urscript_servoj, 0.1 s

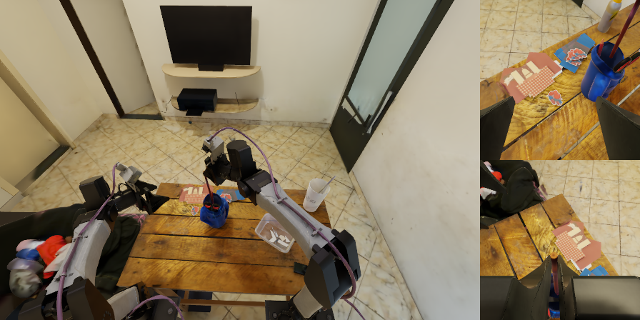R joints 35 92 85 -11 -24 -6, 360 74 314, 48 83 -29, 86 -50 -2, 6. L joints 25 67 48 -12 64 21, 323 250 240, 73 -65 -22, -64 -76 12, 86. Camera -88 -64 832, 70 2 -71, 3 -100 0
servoj([0.6115, 1.6041, 1.4798, -0.1994, -0.4176, -0.1069]) # right
rq_move(237) # right
servoj([0.4428, 1.1654, 0.8379, -0.2037, 1.1179, 0.3610]) # left
rq_move(2) # left

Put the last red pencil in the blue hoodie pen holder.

servoj([0.5940, 1.5981, 1.3280, -0.0676, -0.4270, -0.1111]) # right
rq_move(255) # right
rq_move(0) # left
